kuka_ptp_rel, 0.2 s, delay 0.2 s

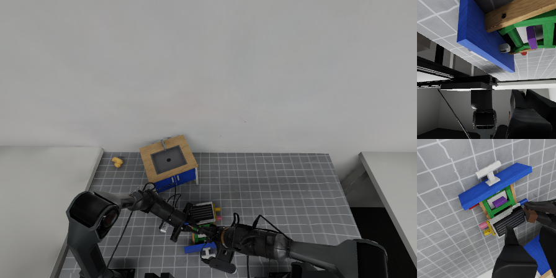R joints 70 74 -41 -16 37 -86, 133 -46 183, 28 30 -91, 21 91 36, 34. L joints -26 109 -39 -78 56 -30, 170 16 117, -27 -79 -55, 93 -36 7, 8. Camera -78 -27 965, 63 1 -78, 1 -100 0

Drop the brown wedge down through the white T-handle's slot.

R: PTP_REL {A1 -0.52, A2 0.04, A3 -0.58, A4 0.14, A5 -0.42, A6 0.43}
R: GRIP(33.7)
L: GRIP(0.0)
